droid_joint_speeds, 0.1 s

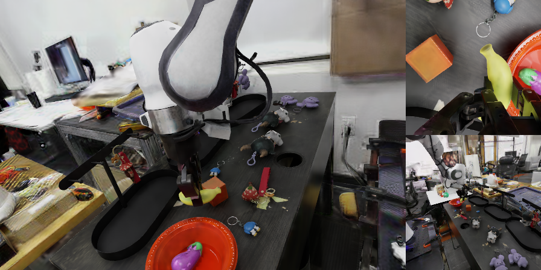R joints 14 28 9 -120 2 146 -8, 525 245 94, -6 8 -99, -46 88 10, 26. Camera 243 539 449, 54 -70 -46, -84 -50 -22

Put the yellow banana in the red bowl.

[0.03, 0.04, 0.17, 0.08, -0.12, -0.14, -0.42, 1.00]
